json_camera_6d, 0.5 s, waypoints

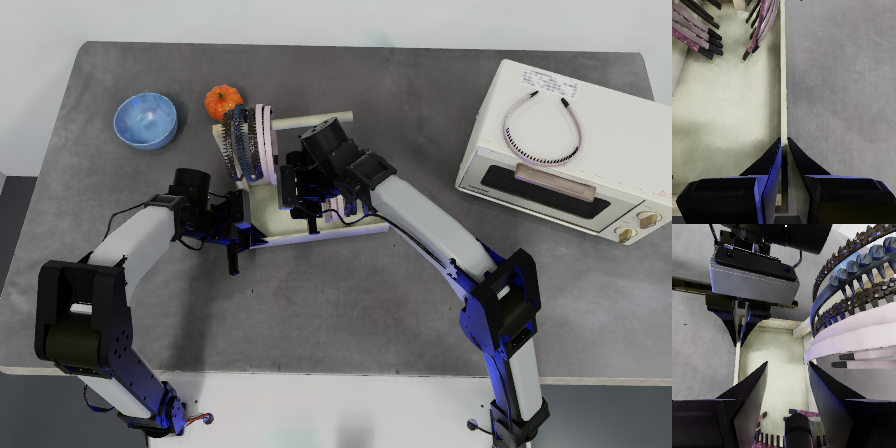R -95 -58 871, -65 10 75, -9 -99 5, 38. L -147 32 955, 64 22 73, 13 92 -38, 5. Camera 929, -1 -38 -93
{"right": {"position": [-0.095, -0.058, 0.871], "rotation": [-0.755, 0.034, -0.655, -0.090, -0.995, 0.052], "gripper": 0.038}, "left": {"position": [-0.147, 0.032, 0.955], "rotation": [0.754, -0.339, -0.562, 0.128, 0.916, -0.381], "gripper": 0.005}}

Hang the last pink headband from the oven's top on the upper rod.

{"right": {"position": [-0.090, -0.062, 0.864], "rotation": [-0.753, 0.041, -0.657, -0.088, -0.995, 0.039], "gripper": 0.040}, "left": {"position": [-0.147, 0.032, 0.955], "rotation": [0.755, -0.339, -0.562, 0.128, 0.916, -0.381], "gripper": 0.000}}
